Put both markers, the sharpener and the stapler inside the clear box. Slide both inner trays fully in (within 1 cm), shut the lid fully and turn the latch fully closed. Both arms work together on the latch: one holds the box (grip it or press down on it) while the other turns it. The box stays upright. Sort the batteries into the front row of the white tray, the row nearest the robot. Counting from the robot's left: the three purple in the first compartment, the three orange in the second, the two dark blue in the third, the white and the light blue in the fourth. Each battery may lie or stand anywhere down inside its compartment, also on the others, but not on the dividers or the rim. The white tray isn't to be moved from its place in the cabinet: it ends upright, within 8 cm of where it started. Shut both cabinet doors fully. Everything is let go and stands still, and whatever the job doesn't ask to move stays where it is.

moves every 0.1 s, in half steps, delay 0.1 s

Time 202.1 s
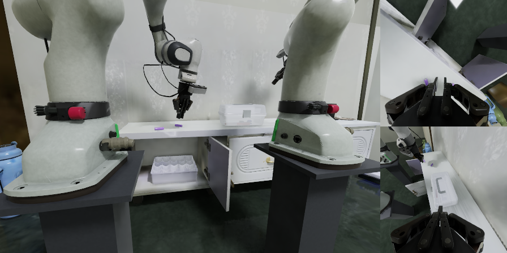C511 R625481485438578509513499599000e631387373 L484526452483598509443498418020e450381372

L480522622484482469500
L494538603484486474500
L508552576486490479500
L514558557488492485500
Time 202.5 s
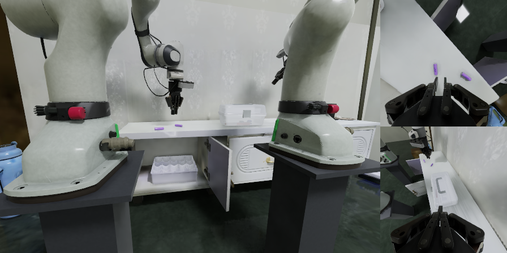C511 R625481485438578509513499599000e631387373 L477526467495600503448500415020e446384379

L519548537489492490500
L522534523493494492500
L523522516495494493500
L520514513497496494500
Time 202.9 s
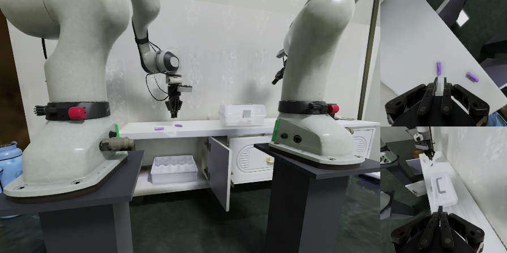C511 R625481485438578509513499599000e631387373 L477531470497600501449500414020e446387385

L516510513497494494500
L514512512496494495500
L511512510496496495500
L507512508
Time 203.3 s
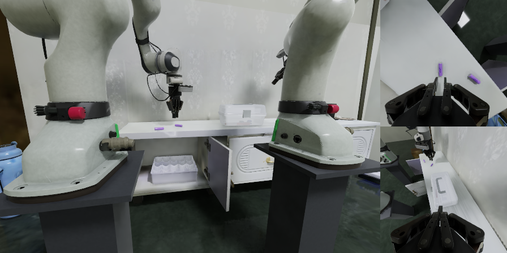C511 R625481485438578509513499599000e631387373 L479531471499600501451501413020e446388386

L503510504
L500504500
hold
L500494496
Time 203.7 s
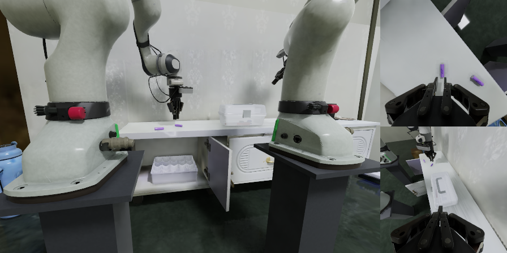C511 R625481485438578509513499599000e631387373 L479533472500600500451500413020e446389388

L500494496
L497494496
L497496496
L497496496
L497496496
L497496496
L497496496
L497518496500500500509
L496540495500500500509
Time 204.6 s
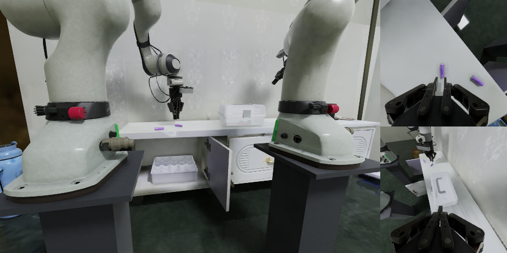C511 R625481485438578509513499599000e631387373 L480533472500600499451499413021e446390388

L497552496500500500509
L496562498
L498560504
L498554508
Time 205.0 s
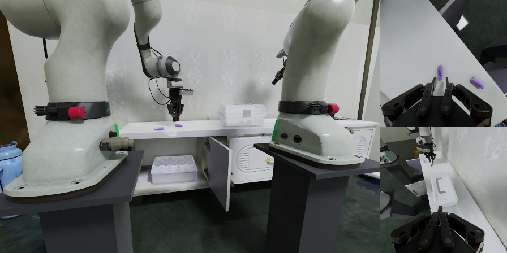C511 R625481485438578509513499599000e631387373 L480538470500600497451498413030e446391390

L497540510
L498528512
L498520512505502503500
L500516513505502503500
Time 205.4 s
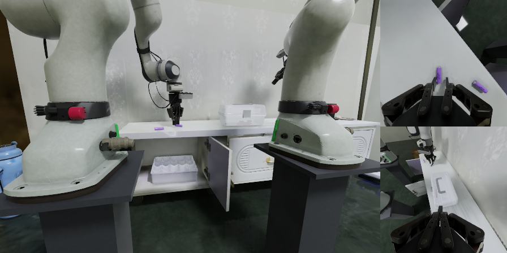C511 R625481485438578509513499599000e631387373 L479541470501600497451498413030e446393392

L500516513505502503500
L500516513505502503500
L498516512
L500514509
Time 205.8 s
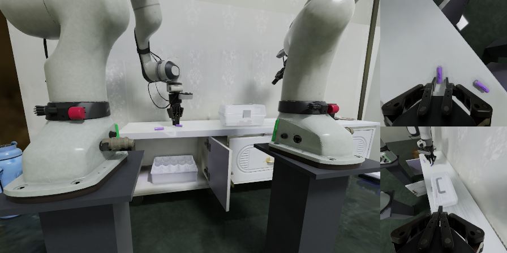C511 R625481485438578509513499599000e631387373 L479542471500600499450499413030e446393393

L502508505
L503502504
L503498504
L501496503
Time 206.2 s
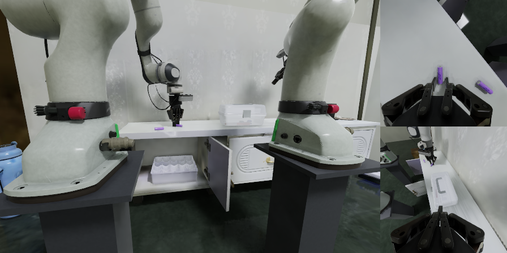C511 R625481485438578509513499599000e631387373 L480543472500600499450499413030e447394394

hold
hold
L497498496
L497498496
hold
L497498496
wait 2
L497498496500500500470
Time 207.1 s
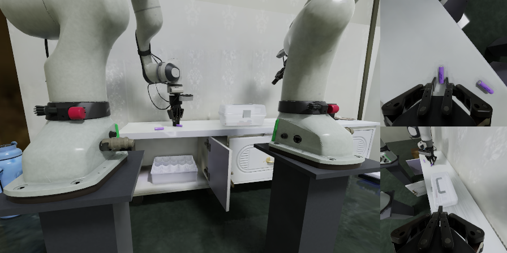C511 R625481485438578509513499599000e631387373 L480543472500600500451500413030e447394394

L497498496500500500470
L497498496500500500471
L497498496500500500487
L499466488501502503487
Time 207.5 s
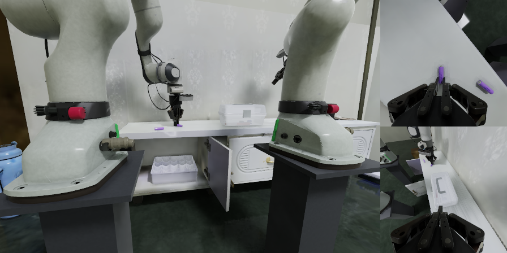C511 R625481485438578509513499599000e631387373 L479543472500600500450499413013e447393392

L500434478502502505487
L505418433509508518490
L510408388514514530490
L517434345518520539490
L515462323521524542490
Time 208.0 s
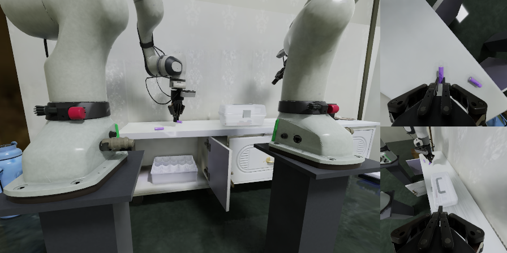C511 R625481485438578509513499599000e631387373 L481534463486599505445497416013e449388384

L508492324524526541490
L500512335525526540490
L491532360526528536490
L486546383528528533490
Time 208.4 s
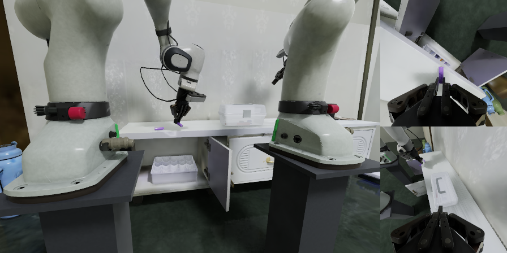C511 R625481485438578509513499599000e631387373 L482535438465591523435494424013e455382372

L480568408527528530490
L474590428526528527490
L465626450526528527490
L458656467526528524490
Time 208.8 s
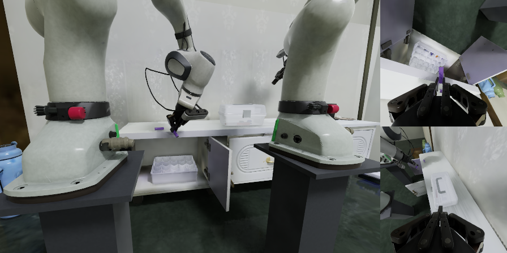C511 R625481485438578509513499599000e631387373 L478544427458579545424497435013e464386373

L446674490525526522490
L439682509525526522490
L431672543525526517490
L423660566528528512490
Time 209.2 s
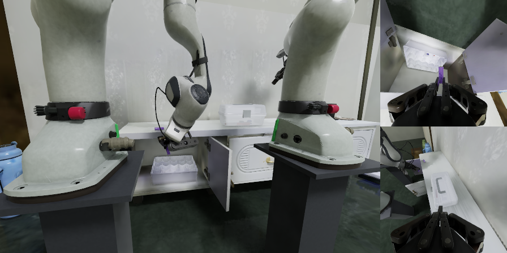C511 R625481485438578509513499599000e631387373 L468566427459565564416499447013e480404385

L416632594528530508490
L412608610528530503490
L425588628527528500490
L440576638526528498490
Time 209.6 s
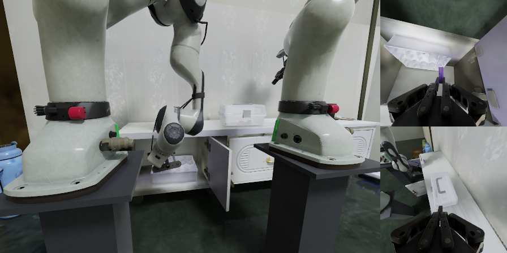C511 R625481485438578509513499599000e631387373 L456582445470552580408506462013e489428396

L460586621516524495490e483624554
L471600600509518496490e472622553
L477610553495510497490
L481614519484504496490
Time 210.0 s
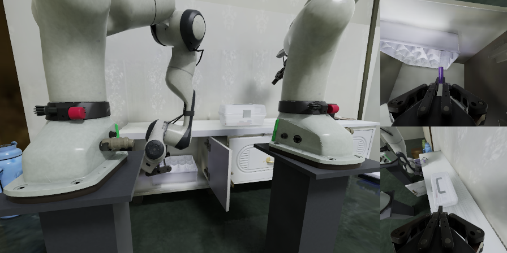C511 R625481485438578509513499599000e631387373 L452592463483545587404512475013e487443402

L486602493477500497490
L491588478474498498490
L493568474476496499490
L493556474479496498490
